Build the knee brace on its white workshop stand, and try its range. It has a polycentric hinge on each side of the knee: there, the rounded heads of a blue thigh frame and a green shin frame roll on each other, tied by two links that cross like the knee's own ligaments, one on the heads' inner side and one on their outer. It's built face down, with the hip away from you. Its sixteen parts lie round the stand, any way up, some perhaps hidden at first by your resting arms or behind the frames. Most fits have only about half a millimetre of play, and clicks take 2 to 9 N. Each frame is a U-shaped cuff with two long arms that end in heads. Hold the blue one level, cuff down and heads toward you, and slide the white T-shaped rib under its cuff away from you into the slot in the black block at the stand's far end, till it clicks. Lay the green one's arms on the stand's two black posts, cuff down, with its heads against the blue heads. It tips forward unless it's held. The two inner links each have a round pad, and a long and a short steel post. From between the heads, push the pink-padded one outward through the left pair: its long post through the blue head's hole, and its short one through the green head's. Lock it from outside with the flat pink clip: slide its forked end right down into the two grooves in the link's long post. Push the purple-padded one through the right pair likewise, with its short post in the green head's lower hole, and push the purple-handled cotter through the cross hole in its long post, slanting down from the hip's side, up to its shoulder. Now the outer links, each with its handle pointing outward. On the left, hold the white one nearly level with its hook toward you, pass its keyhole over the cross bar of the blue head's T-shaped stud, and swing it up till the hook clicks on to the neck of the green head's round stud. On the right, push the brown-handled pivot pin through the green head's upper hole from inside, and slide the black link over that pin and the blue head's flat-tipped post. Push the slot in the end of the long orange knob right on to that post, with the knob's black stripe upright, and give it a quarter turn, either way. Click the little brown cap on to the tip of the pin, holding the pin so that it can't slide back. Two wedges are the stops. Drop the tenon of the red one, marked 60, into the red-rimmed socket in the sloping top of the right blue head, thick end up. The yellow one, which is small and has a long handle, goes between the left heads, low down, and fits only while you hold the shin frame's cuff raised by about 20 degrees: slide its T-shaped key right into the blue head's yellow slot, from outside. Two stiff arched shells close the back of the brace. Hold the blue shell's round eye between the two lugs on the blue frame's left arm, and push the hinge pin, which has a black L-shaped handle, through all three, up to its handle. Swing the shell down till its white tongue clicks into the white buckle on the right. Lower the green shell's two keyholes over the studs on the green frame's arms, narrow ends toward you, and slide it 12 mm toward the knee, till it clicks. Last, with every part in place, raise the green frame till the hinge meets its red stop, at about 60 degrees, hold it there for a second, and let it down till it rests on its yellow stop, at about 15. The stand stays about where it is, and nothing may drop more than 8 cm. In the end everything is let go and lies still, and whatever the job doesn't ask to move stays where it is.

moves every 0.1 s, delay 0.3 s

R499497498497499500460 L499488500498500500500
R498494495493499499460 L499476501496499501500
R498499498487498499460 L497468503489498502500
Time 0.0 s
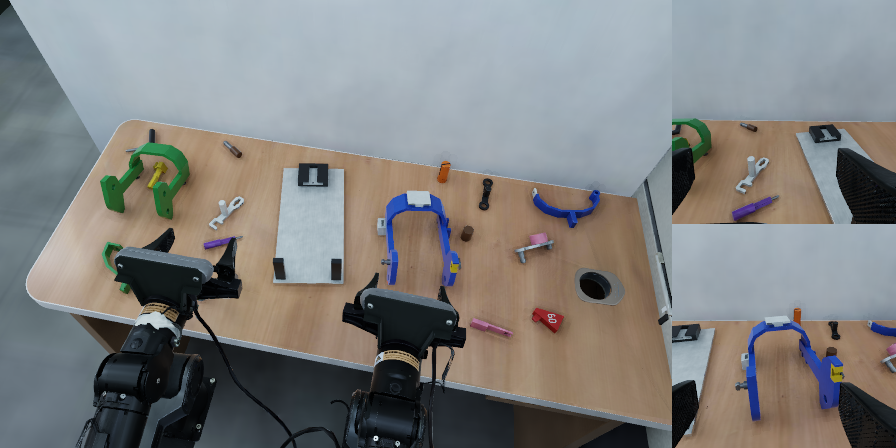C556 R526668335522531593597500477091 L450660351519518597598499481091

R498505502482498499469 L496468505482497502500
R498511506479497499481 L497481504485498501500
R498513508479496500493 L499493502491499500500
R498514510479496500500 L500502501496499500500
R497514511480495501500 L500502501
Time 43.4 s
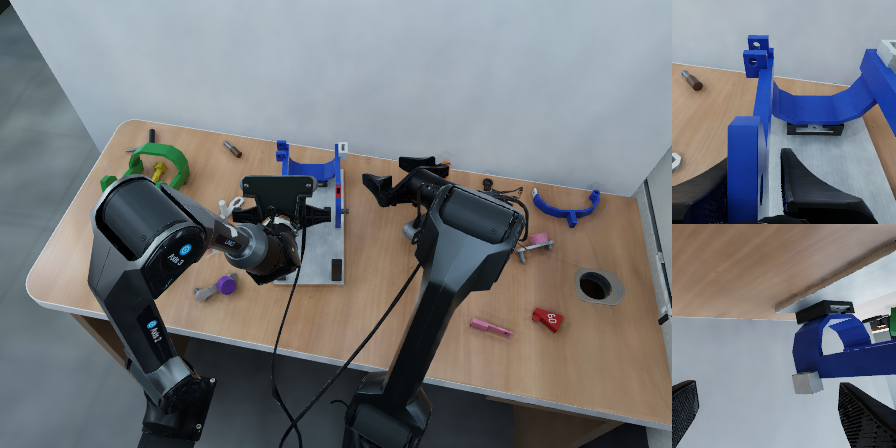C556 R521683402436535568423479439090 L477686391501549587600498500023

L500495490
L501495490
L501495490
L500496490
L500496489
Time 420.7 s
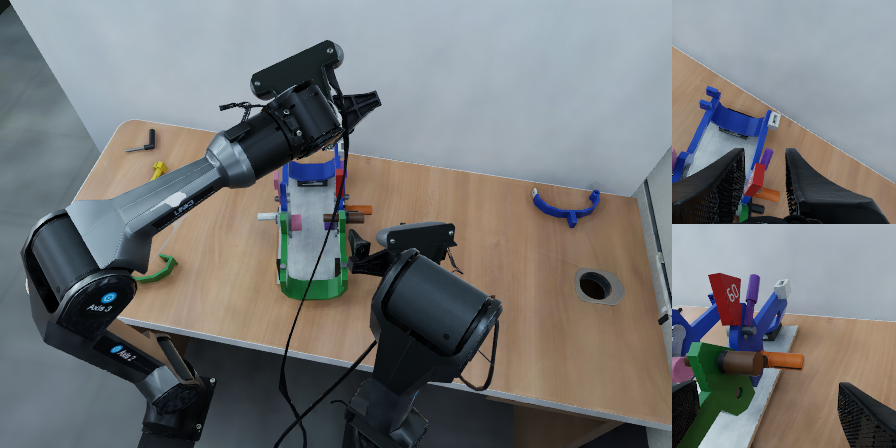C556 R517679366465533588593523529090 L494629383512570570589461525027

L480515503491490493500
L480520503491489492500
L477524504490486491500
L472527505489483489500
L472526505489482487500
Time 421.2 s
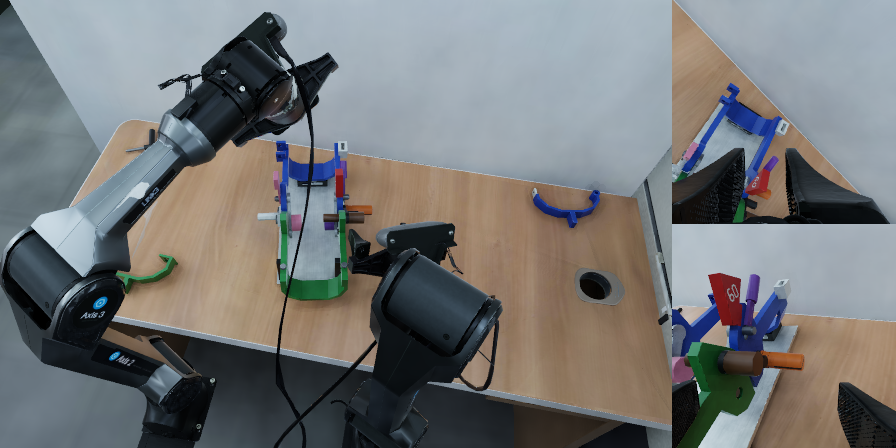C556 R517679366465533588593523529090 L484629385512576564577452542027

L473524505490482487500
L474524504491481486500
L475523503492481486500
L475522502492481486500
L476520501493481486500
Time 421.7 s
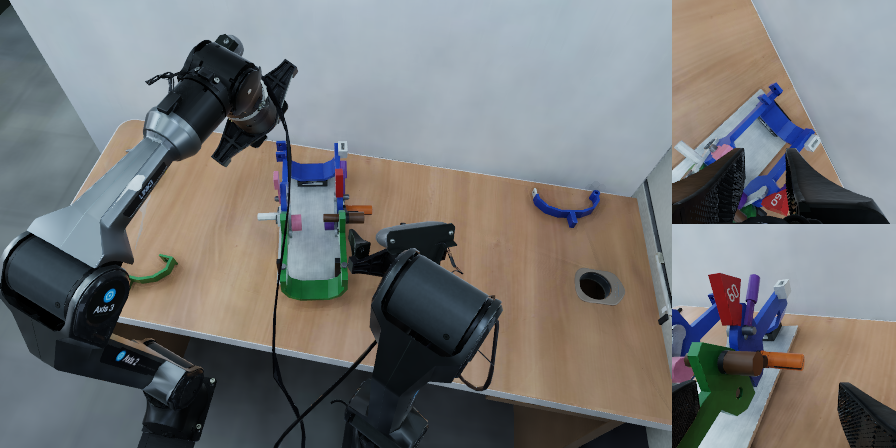C556 R517679366465533588593523529090 L472640387508584553557452567027

L476519501493481486500
L477519500494480486500
L477518500494480486500
L478518499494480486500
L478517499495480486500
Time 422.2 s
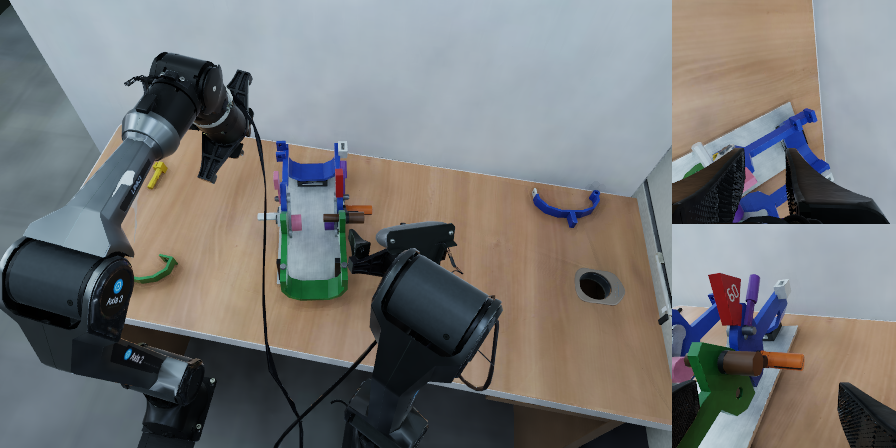C556 R517679366465533588593523529090 L460650388509589545528454585027

L478517498495479486500
L479516498496479486500
L479515498496479486500
L479515497497479486500
L480514497497479486500
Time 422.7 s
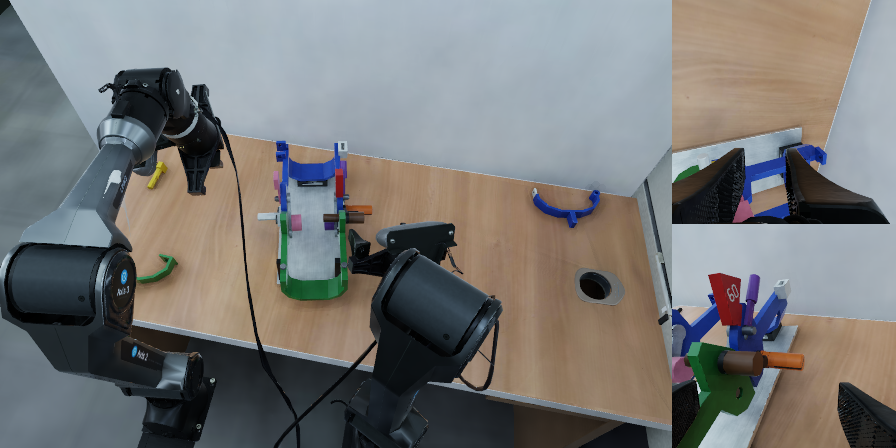C556 R517679366465533588593523529090 L449657386512591540491461592027

L480514497497479486500
L480512498498478486500
L480513499498478486500
L479516511501479486500
L479519523503481486500
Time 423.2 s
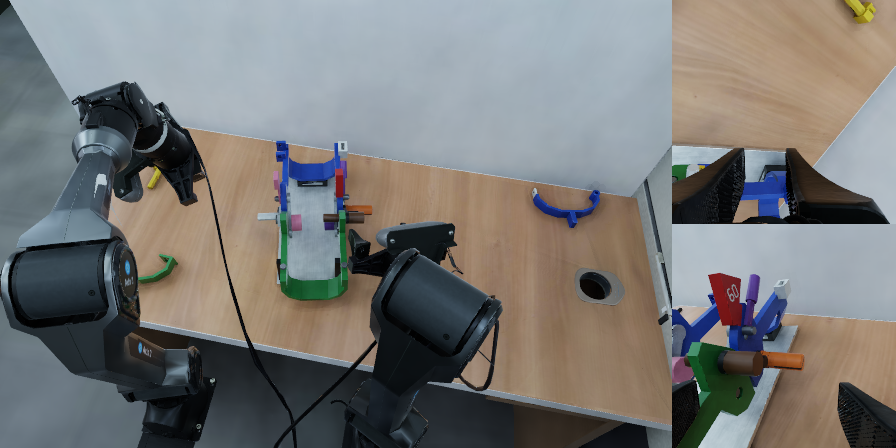C556 R517679366465533588593523529090 L440663385516591539461470587027

L484516523504486489500
L481517524504486491500
L478518525505486492500
L477517524504486492500
L474519523504485493500
